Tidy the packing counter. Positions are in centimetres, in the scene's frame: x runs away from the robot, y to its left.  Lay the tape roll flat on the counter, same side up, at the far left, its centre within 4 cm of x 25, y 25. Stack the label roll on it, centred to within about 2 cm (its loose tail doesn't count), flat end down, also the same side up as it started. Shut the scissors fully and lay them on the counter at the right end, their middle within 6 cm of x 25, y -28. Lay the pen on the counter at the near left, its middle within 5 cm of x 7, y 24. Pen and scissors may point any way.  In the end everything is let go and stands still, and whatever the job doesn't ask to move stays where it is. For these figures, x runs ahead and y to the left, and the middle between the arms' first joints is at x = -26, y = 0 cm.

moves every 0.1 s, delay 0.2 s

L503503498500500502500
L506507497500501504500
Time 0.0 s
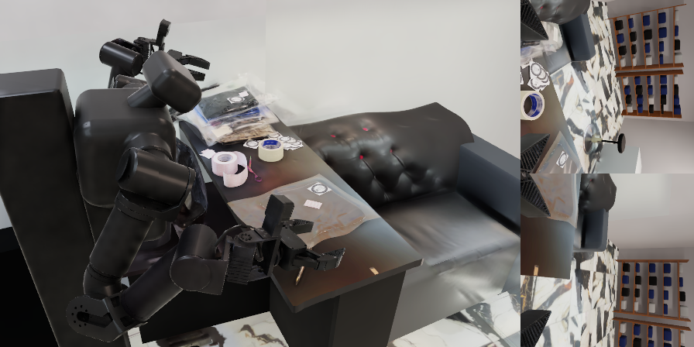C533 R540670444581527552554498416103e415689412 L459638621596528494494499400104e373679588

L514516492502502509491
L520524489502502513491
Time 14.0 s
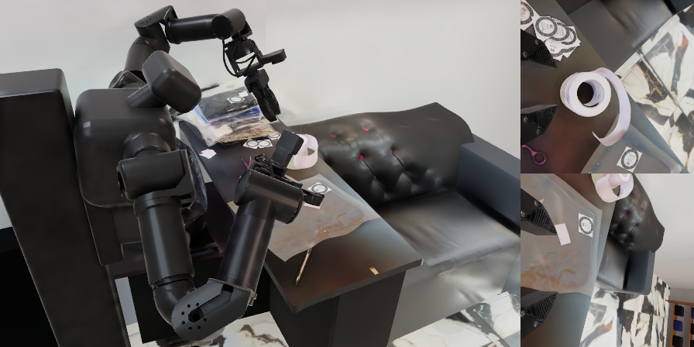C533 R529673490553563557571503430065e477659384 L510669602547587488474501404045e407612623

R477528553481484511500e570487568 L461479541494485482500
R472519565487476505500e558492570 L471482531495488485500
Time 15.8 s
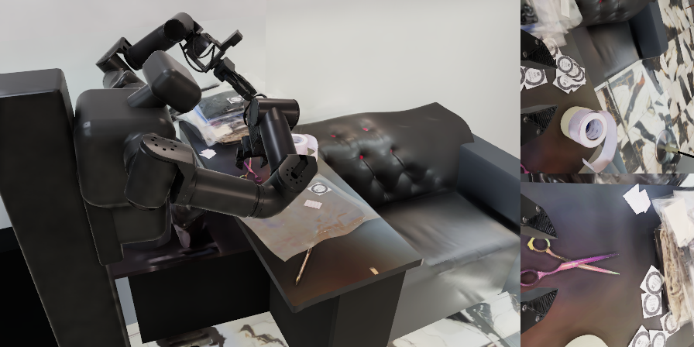C533 R489701570488584552598501520061e509650464 L494660619570571496495499400045e379635617

R502500500 L501498501
hold
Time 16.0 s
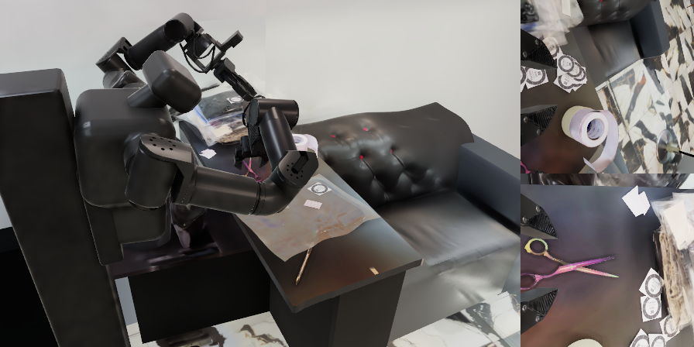C533 R490701570489585552598500520061e509649464 L494660619570571496495499400045e378635617

hold
hold
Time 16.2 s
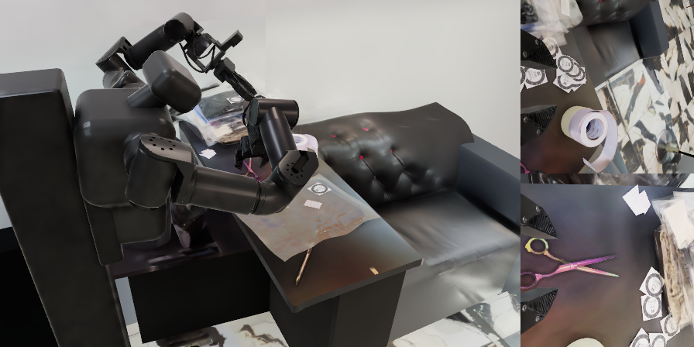C533 R490701570489585552598500520061e509649464 L494660619570571496495499400045e378635617

hold
R500501504500500500491
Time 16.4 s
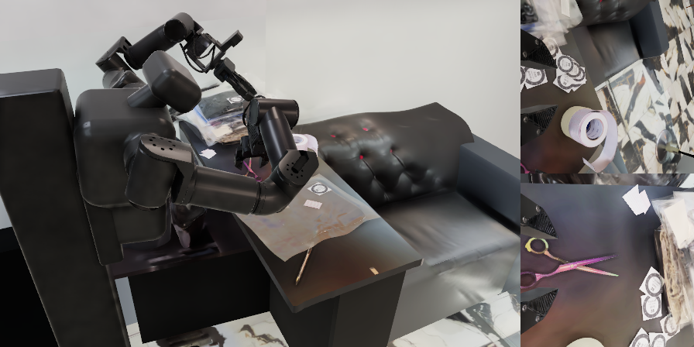C533 R490701570489585552598500520061e509649464 L494660619570571496495499400045e378635617

R500501508500500500491
R498504511500500500485
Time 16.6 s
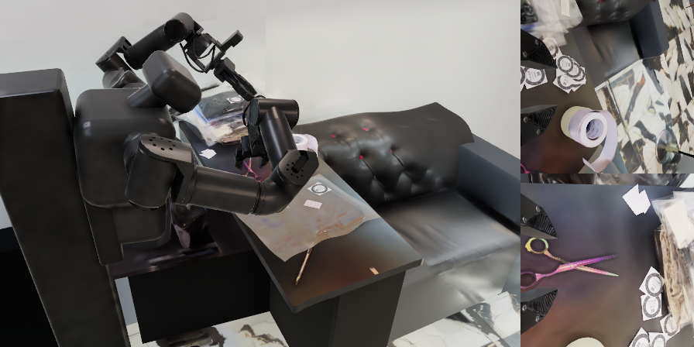C533 R490701570490585552598500519059e509649465 L494660619570571496495499400045e378635617

R498506511500500500489e503484506
R498510506500500500493e505483501
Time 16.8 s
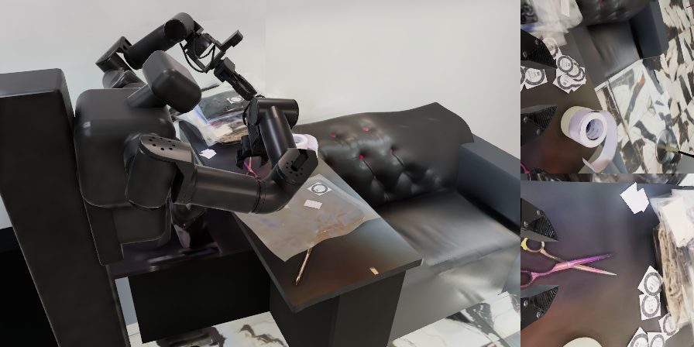C533 R490701573490585552598500519051e509647466 L494660619570571496495499400045e378635617

R506513500
R503514498
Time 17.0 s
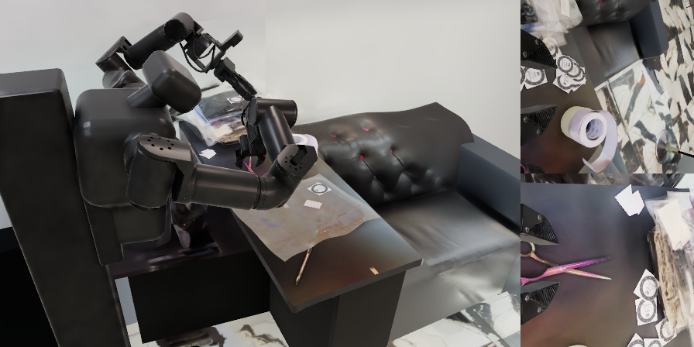C533 R489702574488584553598501520046e510646466 L494660619570571496495499400045e378635617

R500513499
R499509499e501498499
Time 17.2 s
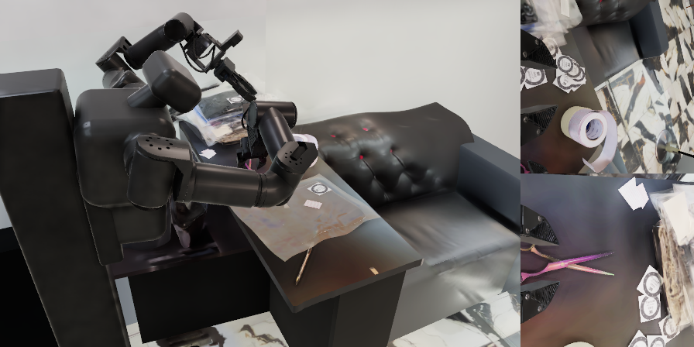C533 R490705574490585552598499519044e510645466 L494660619570571496495499400045e378635617

R499504499e501496500
R502501500
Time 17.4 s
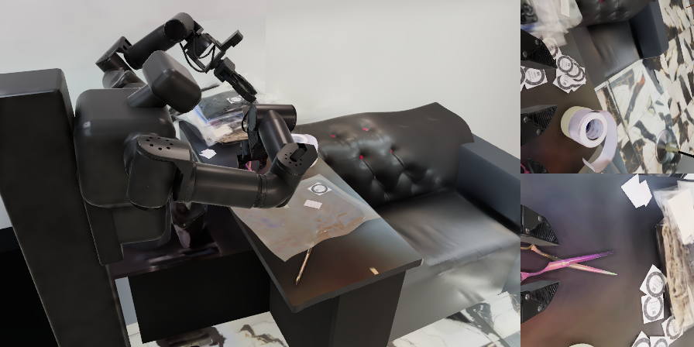C533 R489707574489585552598500519044e510645466 L494660619570571496495499400045e378635617

hold
hold
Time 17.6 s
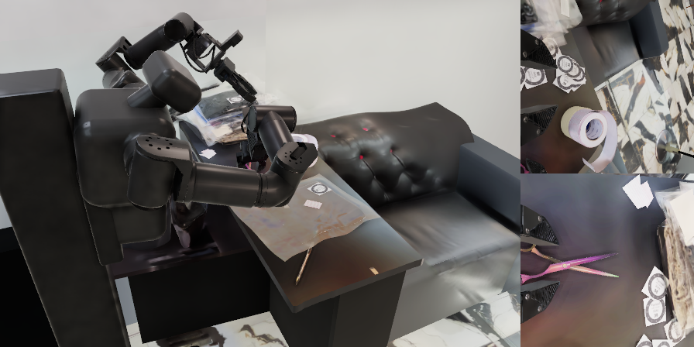C533 R490707574490585552598500519044e510644466 L494660619570571496495499400045e378635617

hold
hold
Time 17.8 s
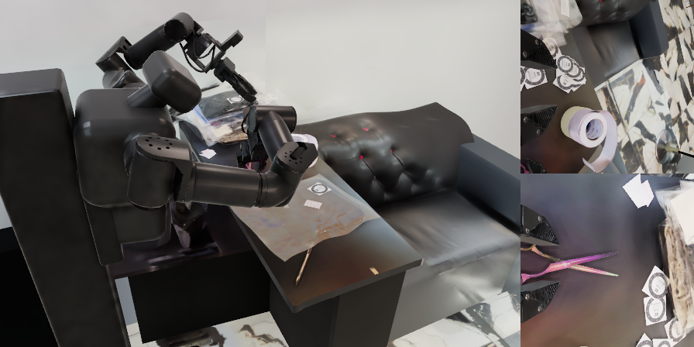C533 R490708574490585552598500519044e510644466 L494660619570571496495499400045e378635617

R500501500
R500503500
R499505500
R499506499
R499506499e501496500
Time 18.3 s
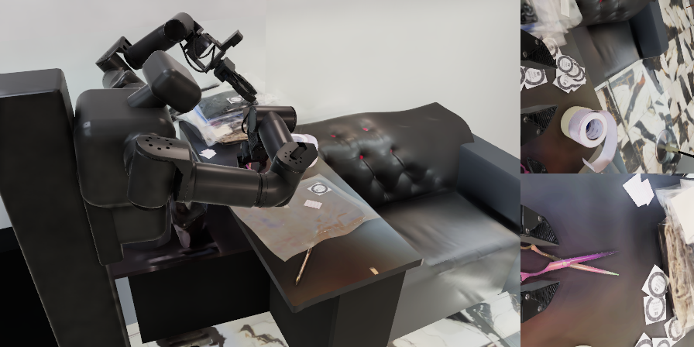C533 R490708574490585552598499519044e510645465 L494660619570571496495499400045e378635617

R500500500
R500500500500500500500
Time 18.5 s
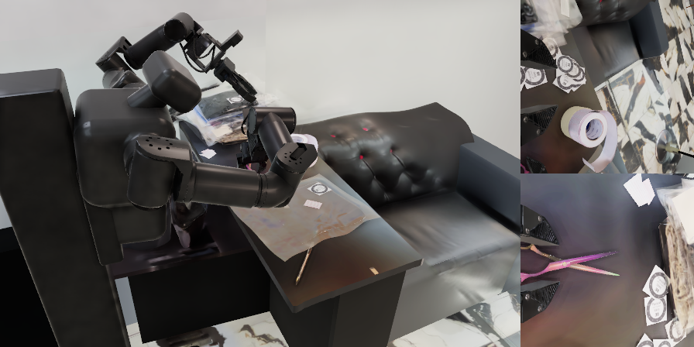C533 R489709575490584553598500519044e510644465 L494660619570571496495499400045e378635617

hold
hold
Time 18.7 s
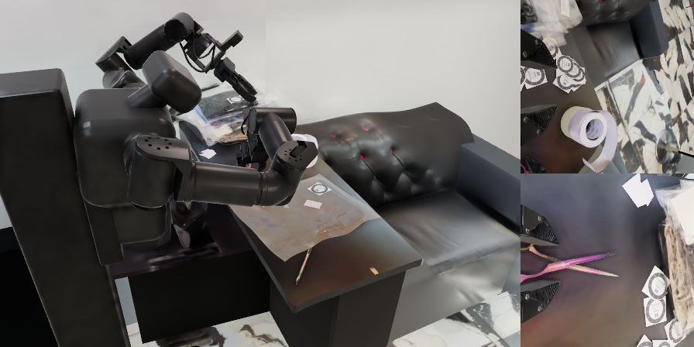C533 R490708575490584553598500519044e511643465 L494660619570571496495499400045e378635617

R500500499500500500487
R500498499500500500487
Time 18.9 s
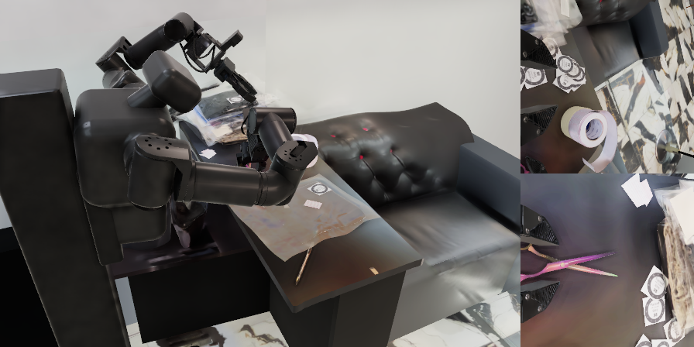C533 R490708575490584553598500519044e511643465 L494660619570571496495499400045e378635617

R500498499500500500478
R501498498500500500484
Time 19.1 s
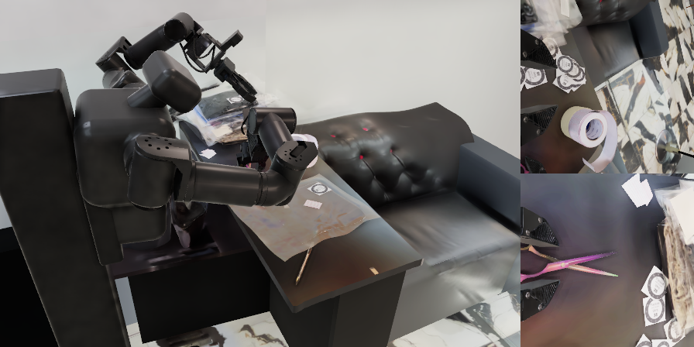C533 R489708575489584553598500519035e511643465 L494660619570571496495499400045e378635617

R501499498500500500470
R501499499500500500477
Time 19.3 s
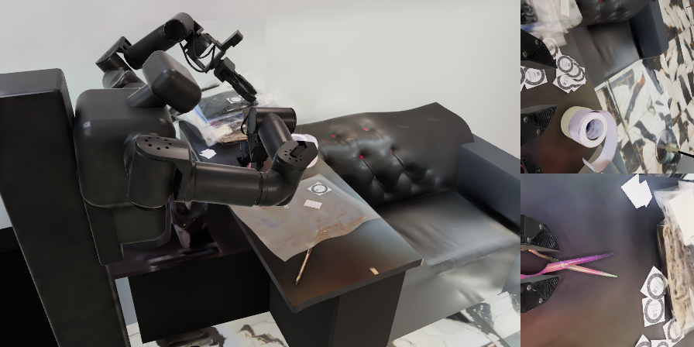C533 R489708575489584553598500519023e511643465 L494660619570571496495499400045e378635617

R501500499500500500486
R500500499500500500486
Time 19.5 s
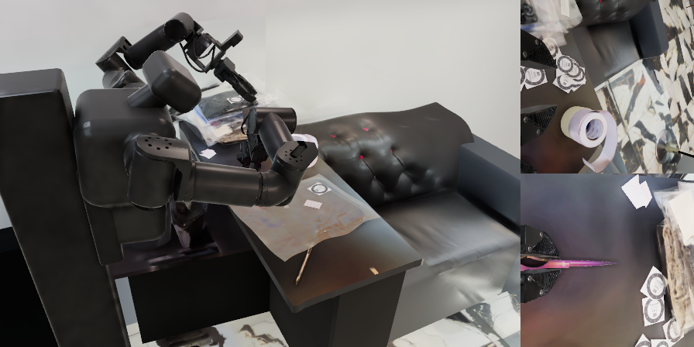C533 R489708575489584553598500519014e511643465 L494660619570571496495499400045e378635617

R500500500500500500486
hold
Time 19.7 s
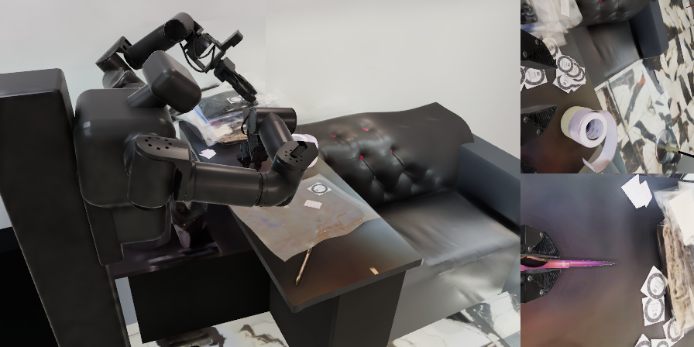C533 R490708575489584553598500519015e511643465 L494660619570571496495499400045e378635617

hold
R500489500
R500479500
R508467493501503499490
R515462482501506499490
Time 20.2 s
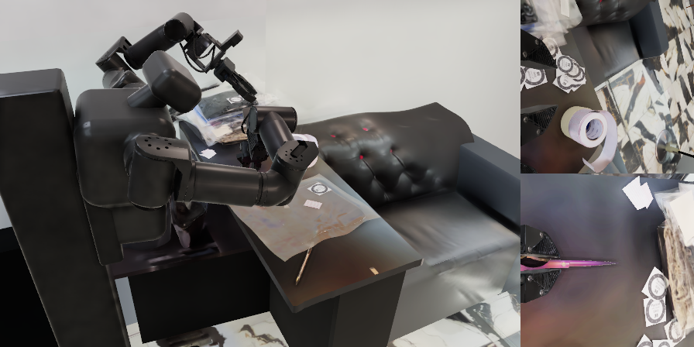C533 R489705574489584553598501519015e511642464 L494660619570571496495499400045e378635617

R528475466501511499490
R535490455501515499490e511501451
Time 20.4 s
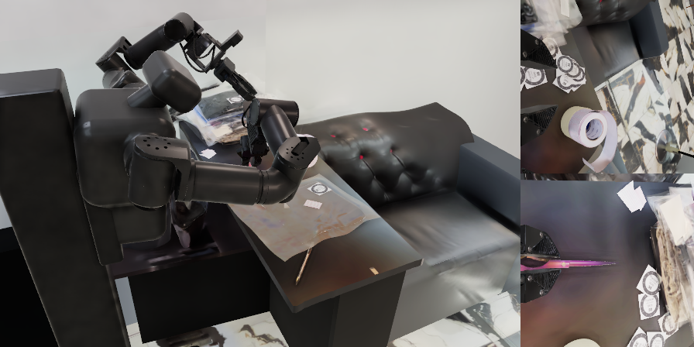C533 R491698570491584553599501515015e513640461 L494660619570571496495499400045e378635617

R537500448500516501490e508505444
R537500447500515500490
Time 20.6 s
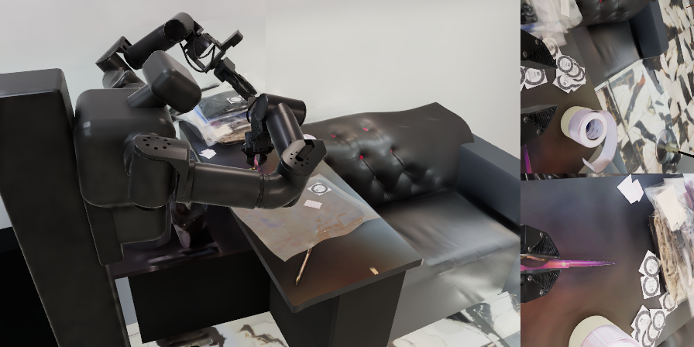C533 R498695561498584554600500504015e515640452 L494660619570571496495499400045e378635617

R536500448500516500490
R535500448501516500490
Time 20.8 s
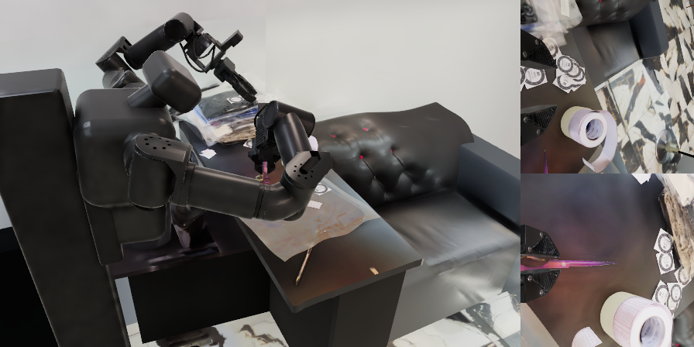C533 R506695550504584554600500494015e516641441 L494660619570571496495499400045e378635617

R536500448501516500490
R536499447500516500490
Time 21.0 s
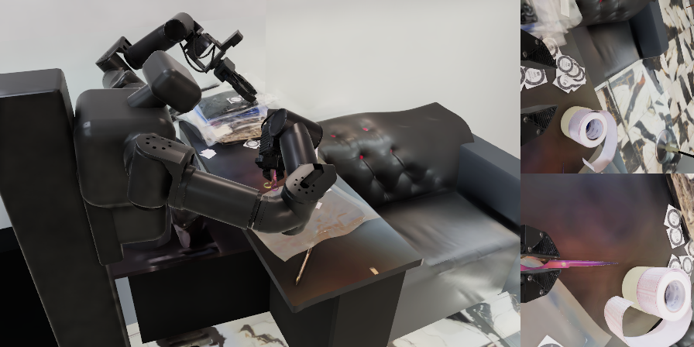C533 R513695540510584553598500482015e515641430 L494660619570571496495499400045e378635617

R536499447500516500490
R536499447501516500490e481504454
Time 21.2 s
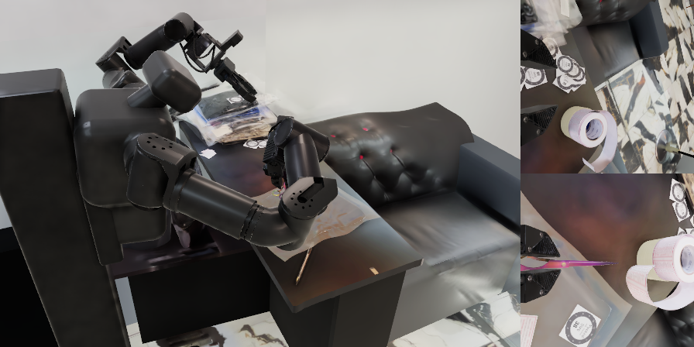C533 R518695531514584552597500474015e513641422 L494660619570571496495499400045e378635617

R536500447501516500490e479504457
R534501447500516501490
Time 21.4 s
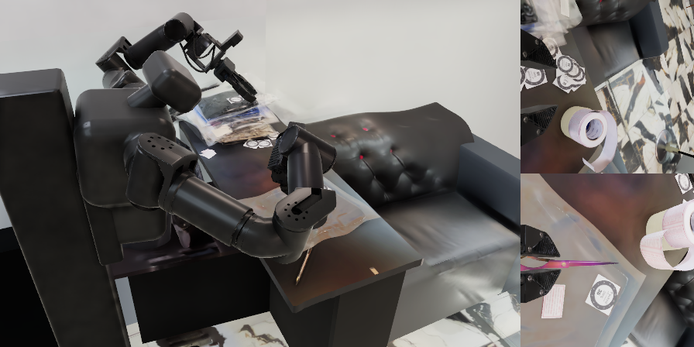C533 R528695518522584550592499461015e509641410 L494660619570571496495499400045e378635617

R535500447500516501490
R536499447500516500490
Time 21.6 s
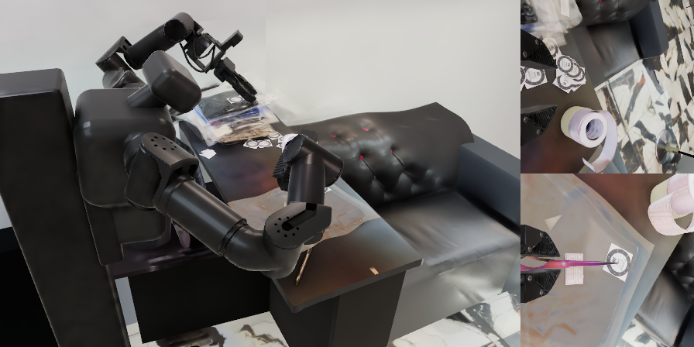C533 R535695507527584547587500451015e504641401 L494660619570571496495499400045e378635617

R536499446500516499490
R536499446500516500490
